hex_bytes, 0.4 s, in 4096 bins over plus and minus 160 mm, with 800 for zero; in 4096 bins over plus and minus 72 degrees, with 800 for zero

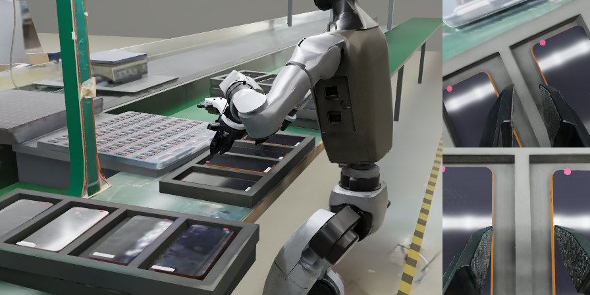R 109 409 1419, -55 79 26, 41 -1 91, 58. L -10 381 1229, -38 85 35, 76 7 65, 23. Camera 451, 0 29 96, 100 0 0

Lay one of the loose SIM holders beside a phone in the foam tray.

8008067FF8008008004949808638BB6A46D1B14BA3
